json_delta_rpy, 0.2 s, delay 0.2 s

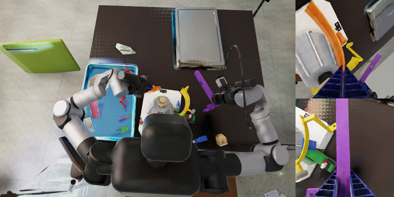R 382 -319 248, 34 34 -88, 42 -89 -18, 22. L 409 31 304, 31 -49 -81, 73 -42 53, 4. Camera -47 22 1341, 35 2 -94, 4 -100 -1

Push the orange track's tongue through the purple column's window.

{"right": {"position": {"x": 8.6, "y": 27.5, "z": 1.5}, "rotation": {"roll": 0.6, "pitch": 0.1, "yaw": 1.8}, "grip": 0.00}, "left": {"position": {"x": 8.3, "y": -18.6, "z": 10.4}, "rotation": {"roll": -4.6, "pitch": 2.2, "yaw": 4.9}, "grip": 0.00}}
